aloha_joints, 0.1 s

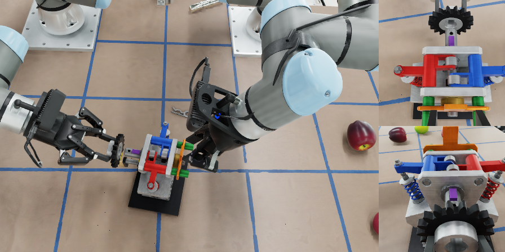R joints 78 -72 117 -130 -31 -96, 564 -122 158, 15 85 -50, 98 -18 0, 42. L joints -95 -111 -84 -78 63 95, 598 62 235, -9 -46 -88, -98 18 0, 38. Camera 866 18 799, -50 6 -87, 2 100 6
[-1.663, -1.939, -1.460, -1.355, 1.101, 1.665, 0.44, 1.364, -1.255, 2.045, -2.268, -0.533, -1.671, 0.48]

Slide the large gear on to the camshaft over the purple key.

[-1.670, -1.939, -1.468, -1.342, 1.102, 1.658, 0.43, 1.364, -1.250, 2.046, -2.273, -0.523, -1.672, 0.34]
